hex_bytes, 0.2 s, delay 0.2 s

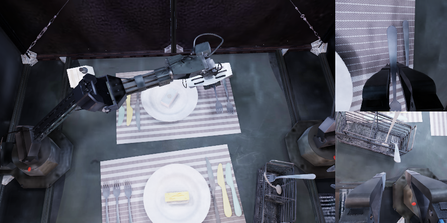R 409 714 147, -53 83 15, -7 -22 97, 30. L 154 877 523, 30 91 28, 94 -34 9, 5. Camera 933, -2 90 43, 100 2 0

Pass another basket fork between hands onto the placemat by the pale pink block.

7F98058787E280844A6FB8058058EC78780E7E7FFF
